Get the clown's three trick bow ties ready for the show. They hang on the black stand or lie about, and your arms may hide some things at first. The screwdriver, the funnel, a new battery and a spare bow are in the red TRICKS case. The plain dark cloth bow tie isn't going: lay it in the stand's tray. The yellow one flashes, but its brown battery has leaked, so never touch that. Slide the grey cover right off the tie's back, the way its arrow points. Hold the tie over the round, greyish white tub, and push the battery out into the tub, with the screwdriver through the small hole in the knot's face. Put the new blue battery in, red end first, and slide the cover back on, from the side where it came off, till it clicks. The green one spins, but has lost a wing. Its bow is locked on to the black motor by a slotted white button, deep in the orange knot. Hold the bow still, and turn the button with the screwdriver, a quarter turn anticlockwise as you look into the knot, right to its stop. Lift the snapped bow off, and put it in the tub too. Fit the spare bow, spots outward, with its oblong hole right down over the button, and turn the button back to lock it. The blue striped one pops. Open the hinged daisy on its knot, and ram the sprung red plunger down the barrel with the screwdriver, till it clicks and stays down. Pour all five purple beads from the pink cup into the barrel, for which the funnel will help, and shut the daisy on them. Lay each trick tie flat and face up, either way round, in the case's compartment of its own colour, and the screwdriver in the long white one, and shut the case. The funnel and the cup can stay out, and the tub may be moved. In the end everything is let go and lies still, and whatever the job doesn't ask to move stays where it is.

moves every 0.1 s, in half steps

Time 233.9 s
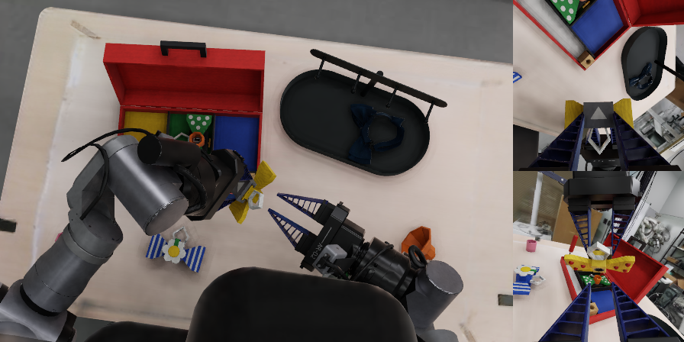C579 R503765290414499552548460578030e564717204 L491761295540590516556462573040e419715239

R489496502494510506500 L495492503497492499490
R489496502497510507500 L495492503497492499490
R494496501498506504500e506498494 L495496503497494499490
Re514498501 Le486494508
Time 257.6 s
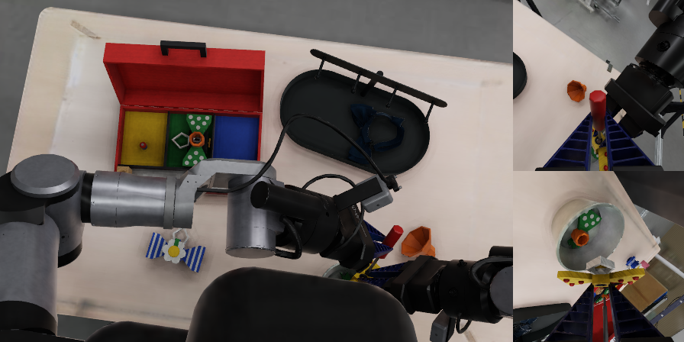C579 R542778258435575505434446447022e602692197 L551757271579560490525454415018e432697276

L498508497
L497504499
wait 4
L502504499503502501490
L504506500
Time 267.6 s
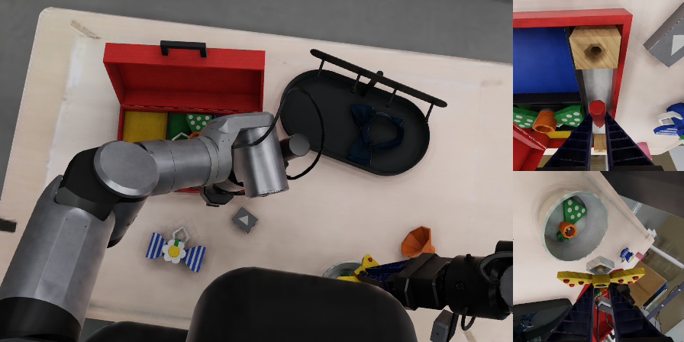C579 R541771260430572503435439455022e604690198 L470799305466594502494500400018e453691281

R488492512486510511490 L503512498499498503514
R488494515485512514490 L500504500501498502506
R488496515485514514490 L499498498
R486496516482514513490 L501496497
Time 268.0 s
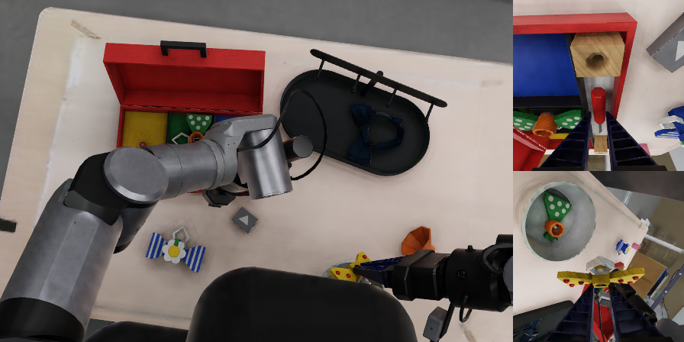C579 R538770262424565502437429468022e602693200 L471800305465594503495501400023e455691280

R484496517482514516490 L501468497
R485496518482514516490 L499442498499498498500
R486498516481514514490 L496440505511486491508
R486496516482514516490 L495450503519476486508
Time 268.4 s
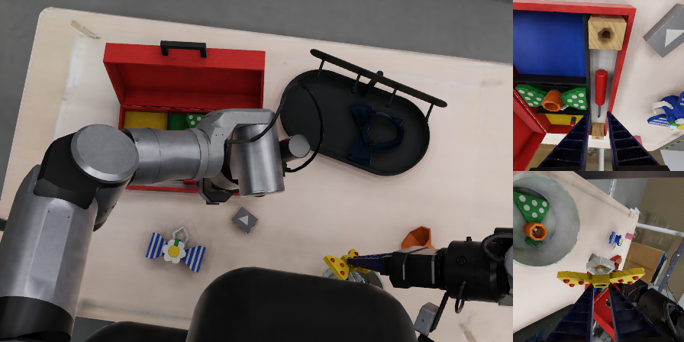C579 R536769265419558502442420483022e600696203 L470792305467594504501505400026e448686285

R486496516482514516490 L491468501519478486500
R486496516482514516490 L497480502517480485500e445494503
R484496517482514516490 L494486501517480485500e449502496
R486498516482516516490 L488488500518476487500
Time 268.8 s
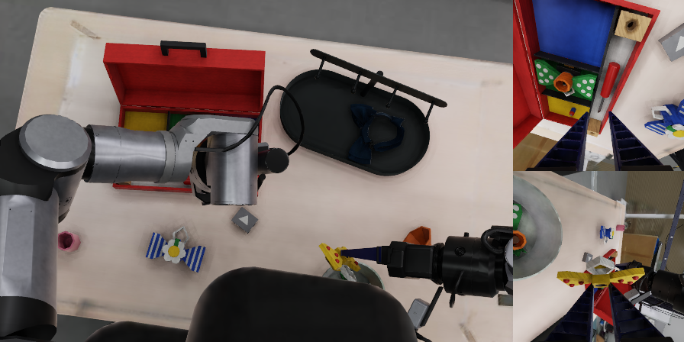C579 R533768268413549503451413500022e597699206 L468787306475596513518518403030e435684286

R486496516482516516490 L488488500519474486494
R486496516482514516490 L489488502521474485494
R485494518482514516490 L488488503519474486500
R484496517481514514490 L488488500519474486500
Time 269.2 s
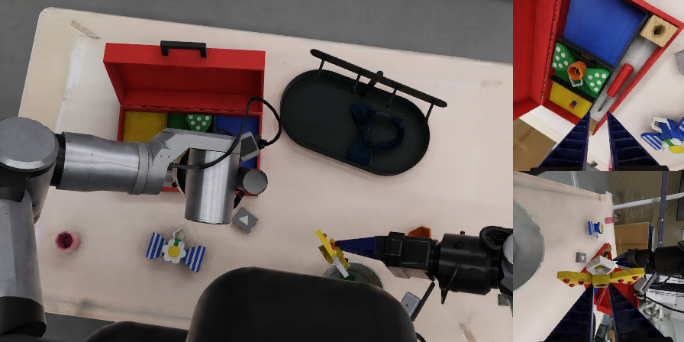C579 R530768271408538508464409519022e594702208 L465784308482595525542531414025e425684285

R486496516482514516490 L488490503521474485500
R486496516482514516490 L487492501521474485500
R487496517482514516490 L485494502521474485500
R484494517482514516490 L487496501519474486500
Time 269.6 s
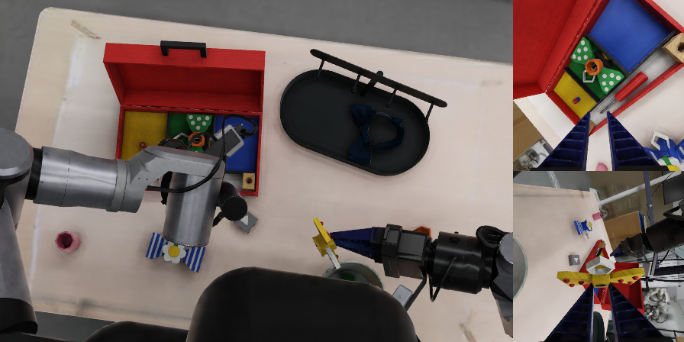C579 R527767274405529513477409535022e591705210 L462783309486592538561538430025e418685281

R484496517482514516490 L486500499519472486500
R486496516482514516490 L485500502521472485500e472526470
R486496516482516516490 L482502502519474486500e475528466
R486496516482516516490 L484504500519472486500
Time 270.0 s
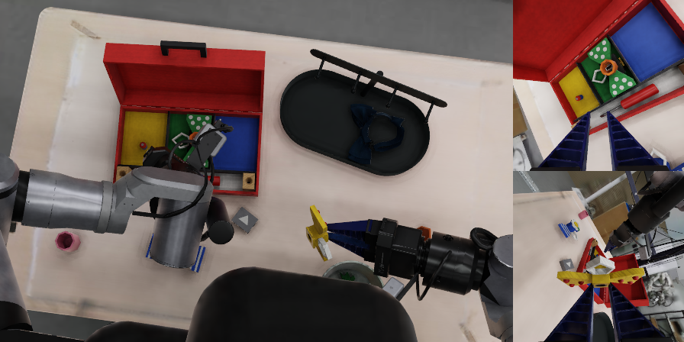C579 R524766278404521519491413549022e588707210 L459783310487586549577540450025e414690276

R486496516482514516490 L485506502521472485500
R487496517482514516490 L485508502519474486500
R487496517482516516490 L487512501519474486500
R488496519482516516490 L486512504522472486500
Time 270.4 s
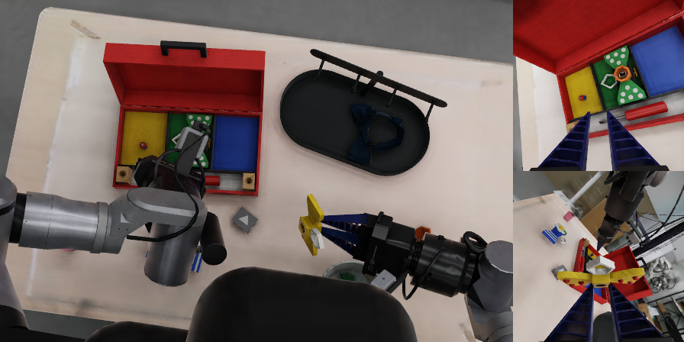C579 R521765281405513527506421560022e584709210 L457784311485579560589537473025e412695270

R487496517481514514490 L482516502520472487500
R487496517482514516490 L482518502519472486500
R486494516482516516490 L482520504521472485500
R486496516482516516490 L482522504522472486500
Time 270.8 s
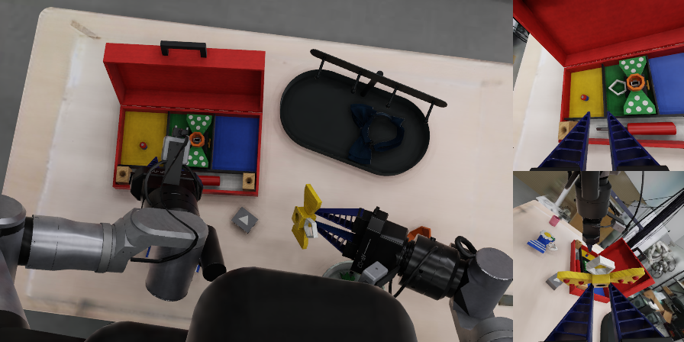C579 R519765284407508535520430569022e581711209 L454787312482571568595530494025e413701265

R486494516483514515490 L480522503520472487500
R487496517482514516490 L480522503520472487500
R486496516482516516490 L482522504520470487500e522534459
R486496516482516516490 L482524504520472487500e526534458
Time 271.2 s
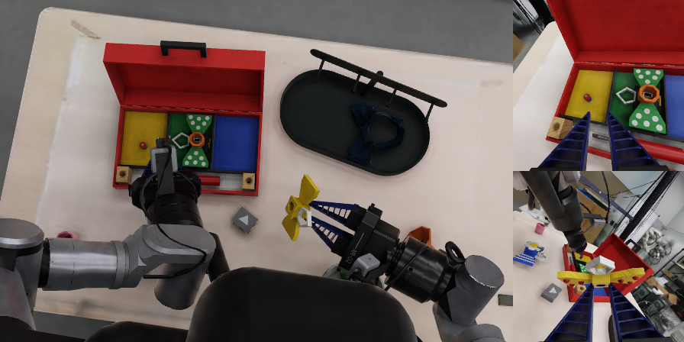C579 R516764287411503545536445575022e578712206 L451792314473561574596517520025e418708257

R488494515483514515490 L480522503519474486500
R489494513487510513490 L482518502515478491500
R489496509490508511490 L487514501512482493500
R494498506494506506490e485506491 L492508502507490496500
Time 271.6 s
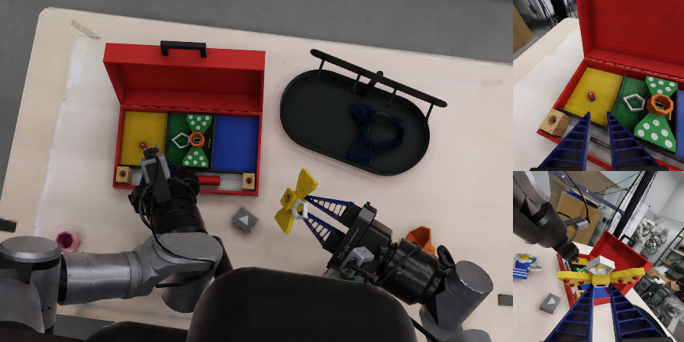C579 R514764289414500551545455577022e575713204 L448795314467555576593508535025e422712252

R496498505496504505490 L489506502505492497500
R497496507494506506490 L492506502509490495500
R495496508493506507490 L494510501509488495500
R495496508493506507490 L492510502509488495500
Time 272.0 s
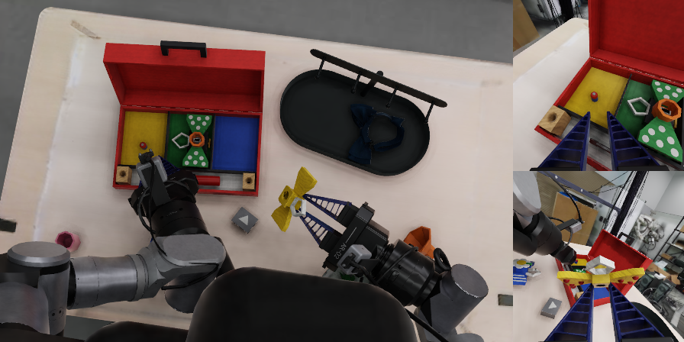C579 R513764290416500554550460577022e573714203 L447797314464552577591502542025e425713251

R494496509493506507490 L490508504509488495500
R495496503496504505490 L491506501505492497500
R497496502
hold
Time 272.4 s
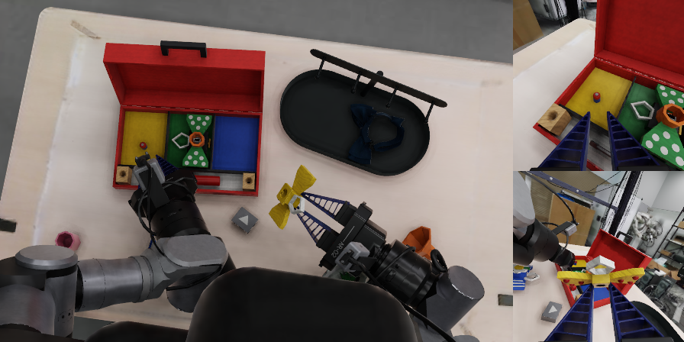C579 R512763291417499556552463577022e573714202 L446798315461551577589499545025e427714250

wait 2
L492504514
L484508524501500502500
L482506528
L486506523502498503500
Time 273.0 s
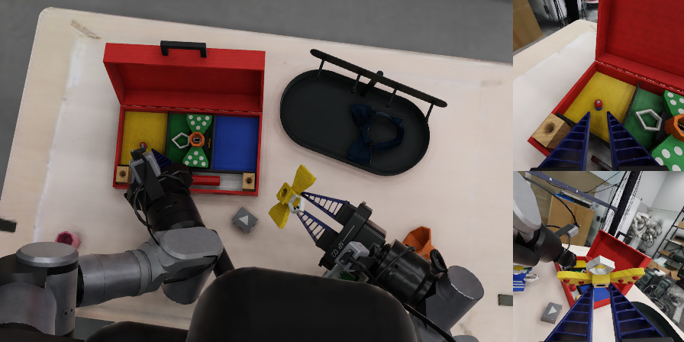C579 R512763291417499556553464577022e573714202 L444799318461550577589500545025e428714251

L490506518
L492506514
L491504512
L495504510
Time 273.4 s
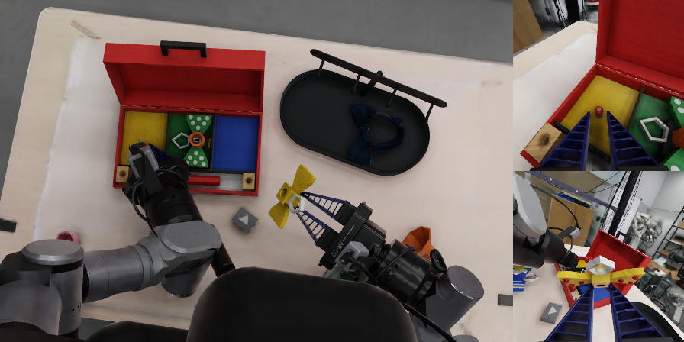C579 R512763291417499556553464577022e572714202 L442800321460549577589500546025e430714252

L496504509
L496504509
L495504510
L495502508
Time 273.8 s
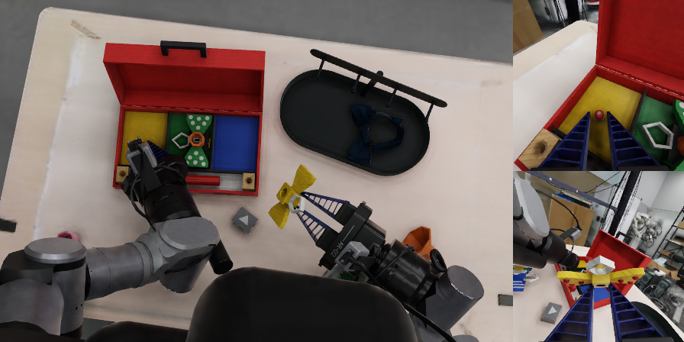C579 R512763291417499556553464577022e572714202 L441801323460549577589500546025e431714252

L500500504
hold
L501500502500500500476
L498500501500500500476
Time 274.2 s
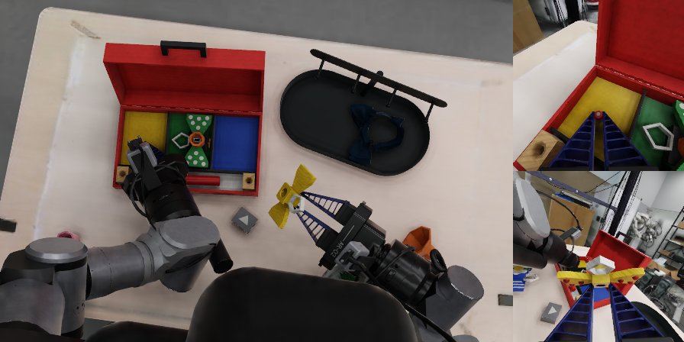C579 R512763291417499556553464577022e572714202 L441801323460549577589500546012e431714252

L498500501500500500489
L500500500500500500490
L501500502500500500490
L499500503500500500490
L500500500
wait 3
L498490501
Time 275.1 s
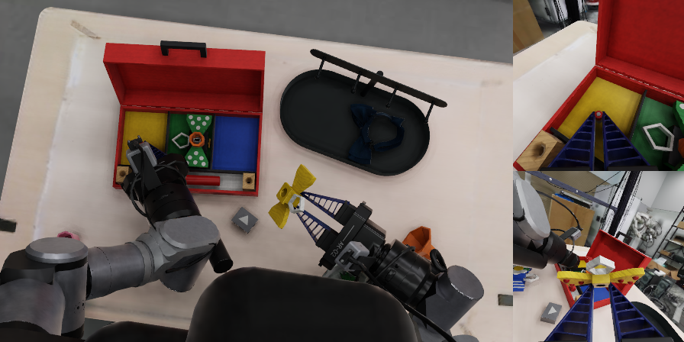C579 R512763291417499556553464577022e572714202 L441801323460549578589500546012e430714252

L498482501
L497488499487496489490
L499496498474492481490
L499494503472490477490
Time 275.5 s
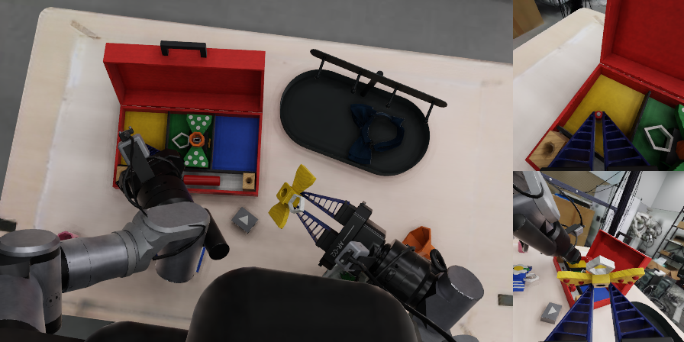C579 R512763291417499556553464577022e572714202 L440800322462562569587499549012e422711255

L505494504472492477490
L501494506472492477490
L500494504472492477490
L500494504475492478490
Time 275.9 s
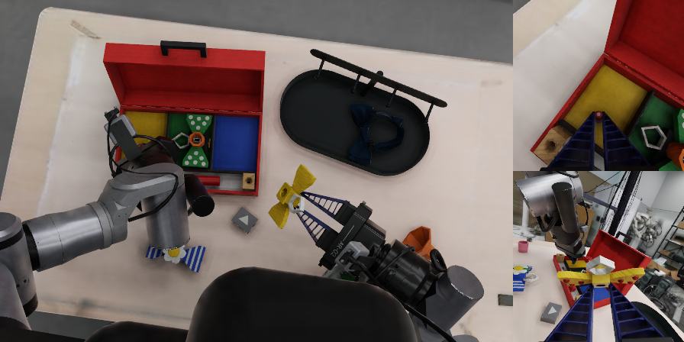C579 R512763291417499556553464577022e572714202 L441800321470581551584497555012e414705260

L499494505473490479490
L499496505472490477490
L499494510473492479490
L493496507473490479490
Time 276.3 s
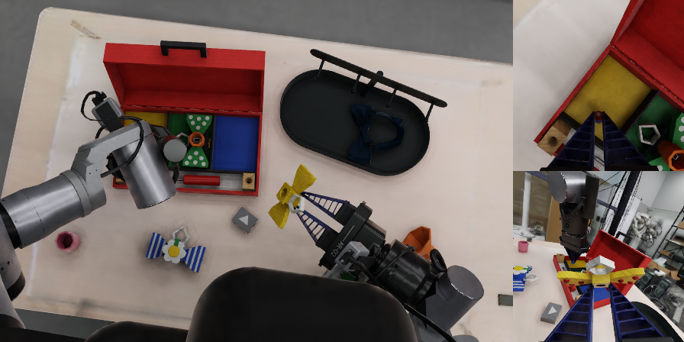C579 R512763291417499556553464577022e572714202 L441800320482594530580496560012e411700264

L494498509473490479490e499486517
L490498506471490480490e506490517
L495500503471488480490
L497500507473490479490
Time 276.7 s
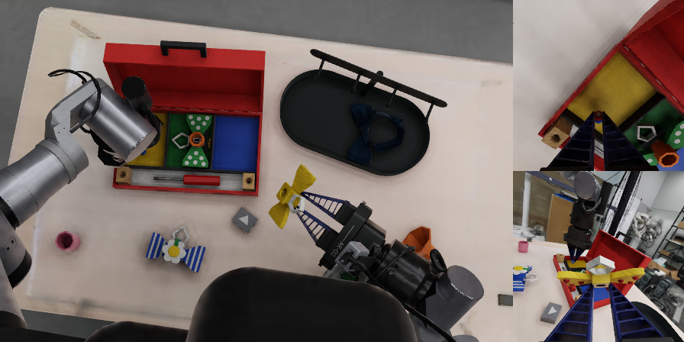C579 R512763291417499556553464577022e572714202 L441801320495600508575498566012e412697268

L496500505473490479490
L494504506484492489490
L494508506496496498490
L500508500
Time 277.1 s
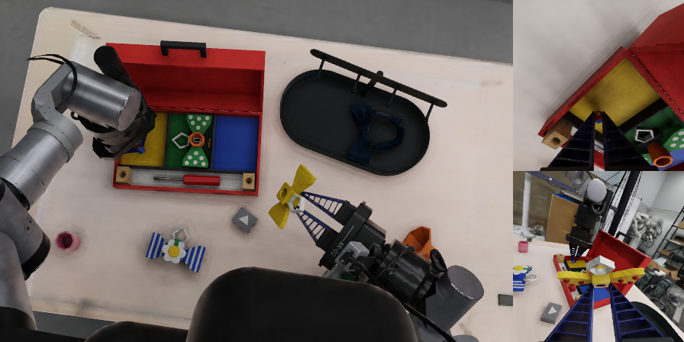C579 R512763291417499556553464577022e572714202 L440802321502600499573499568012e417697272

L500508500
L502508499
L503504501
hold
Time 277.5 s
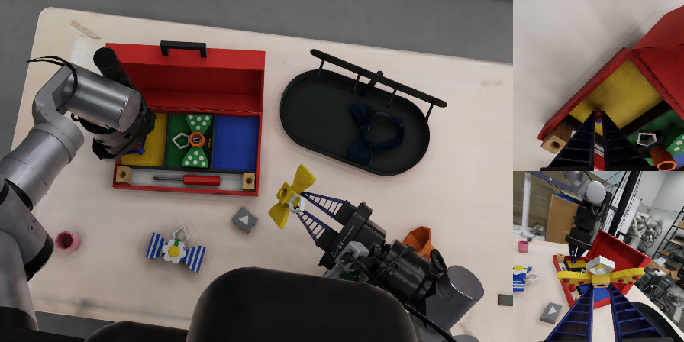C579 R512763291417499556553464577022e572714202 L439803320502600498573499568012e418697272

hold
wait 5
L500500500500500500514
L500500500500500500509
L500500500500500500506
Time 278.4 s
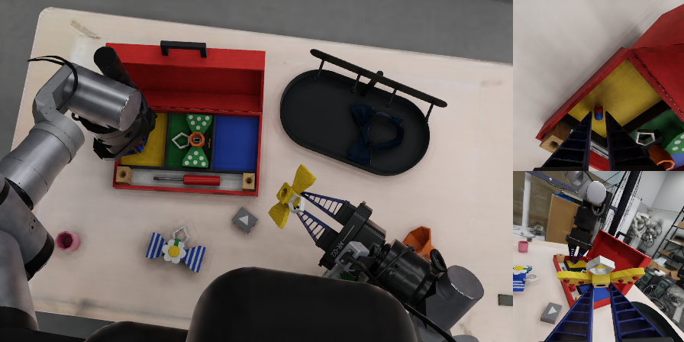C579 R512763291417499556553464577022e572714202 L440803321502600498573499568021e418697272

hold
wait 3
L500498500
L500496500501500502500
L500496500502500503500
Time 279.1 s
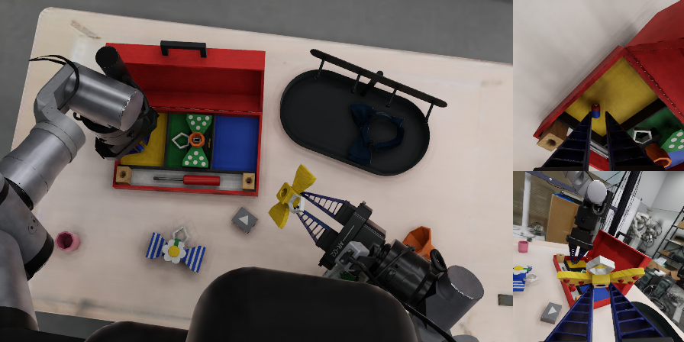C579 R512763291417499556553464577022e572714202 L441802321503600499573499569021e417697272

L497494495513500513500
L496494490520500521500
L508494486521504522500
L510492489521502522500
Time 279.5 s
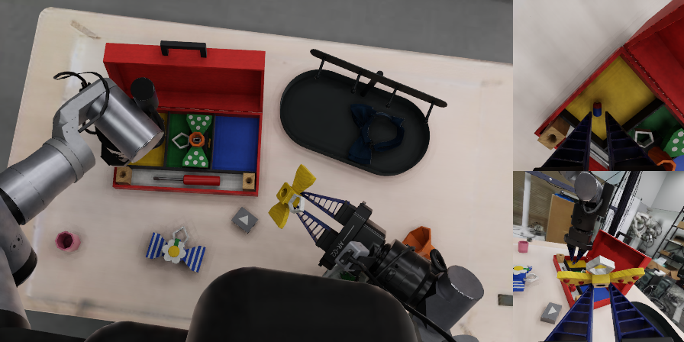C579 R512763291417499556553464577022e572714202 L440800321488598513572500570021e413698268

L507492489522502521500
L504492488522502521500
L504496488512502512500
L506500491
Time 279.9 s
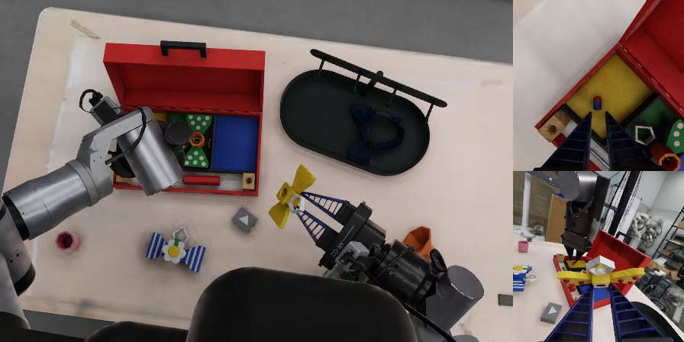C579 R512763291417499556553464577022e572714202 L442799319477594525572499569021e413700266

hold
L496500498
L496502498
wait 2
L496504500
L494508501
L495510503
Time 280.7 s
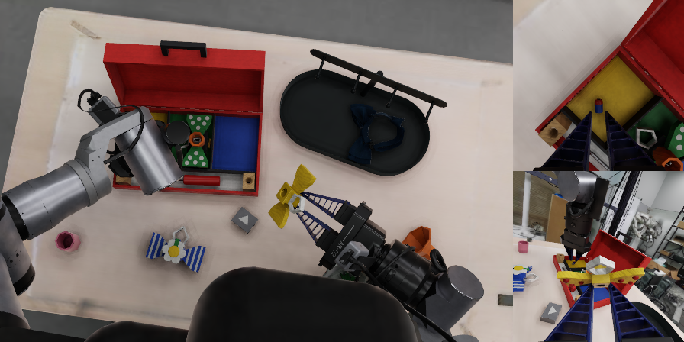C579 R512763291417499556553464577022e572714202 L441800320477594525572499569021e413700266

L498512501
L498512501
L498510504
L496510505
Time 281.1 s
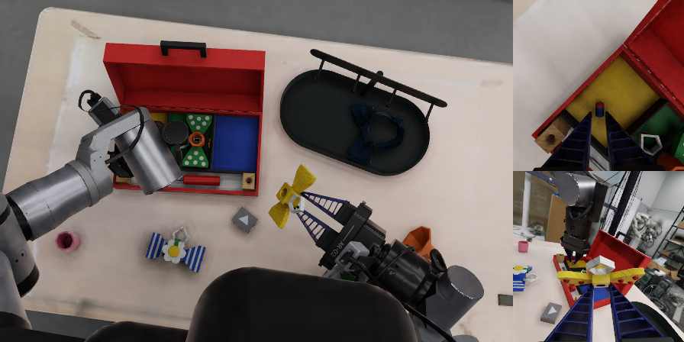C579 R512763291417499556553464577022e572714202 L440802320477594525572499569020e414701266

L498506504
L500504500
L503504501
L503504501
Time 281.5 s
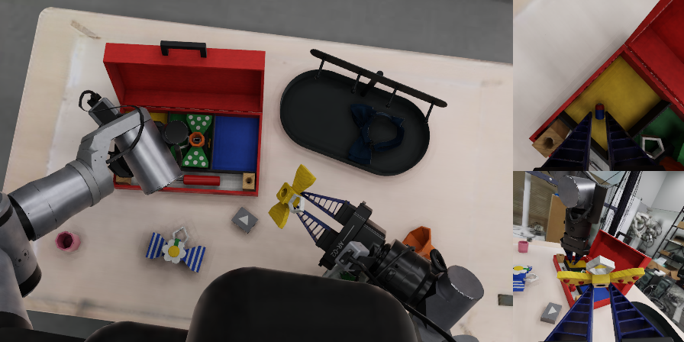C579 R512763291417499556553464577022e572714202 L440803320477594525572499569020e415701266

L501504502
L501504502
L501504502
L501504502
